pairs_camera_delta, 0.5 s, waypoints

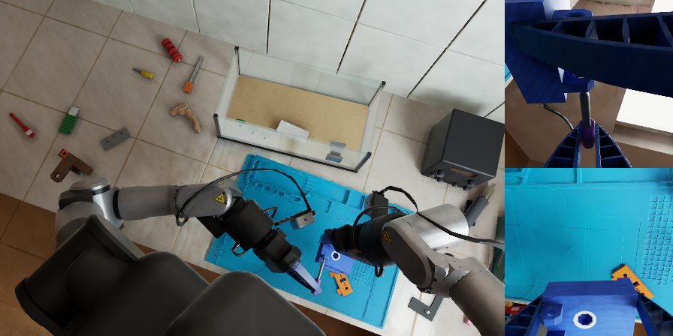R 190 181 933, -25 25 94, 91 40 14, 78. L 126 250 888, 71 70 -1, 24 -25 -94, 12. Camera 1055, 0 -27 -96

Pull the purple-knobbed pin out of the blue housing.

R: position x=+0 y=+0 z=+0 rotation rx=-0.1 ry=+0.0 rz=+0.0 grip=-41 | L: position x=-3 y=+9 z=-2 rotation rx=-0.1 ry=-0.2 rz=+0.1 grip=-12
